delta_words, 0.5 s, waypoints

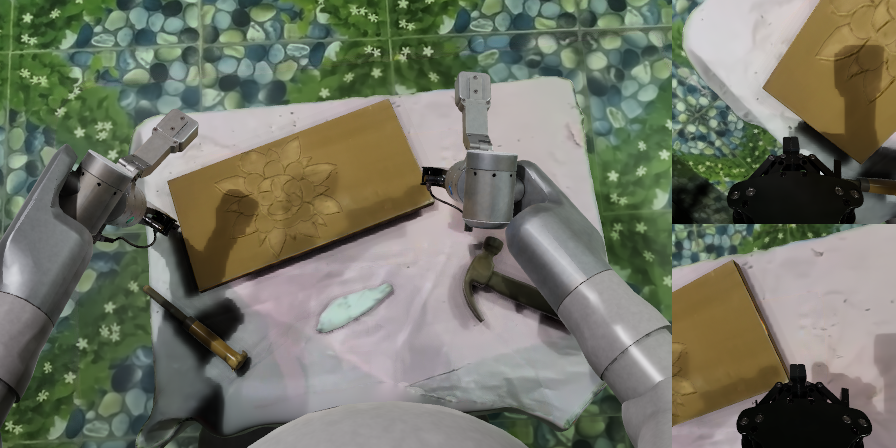R 157 1235 376, -7 93 35, 99 9 -4, 0. L -253 1234 317, 10 98 16, 84 1 -55, 0. Camera 1298, 0 97 24, 100 0 0

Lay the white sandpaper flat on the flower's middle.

R left 8 down 1 near 17 tipnear 1 ccw 8 tipright 1 open 41 L left 6 up 8 near 8 tipaway 2 ccw 1 open 41
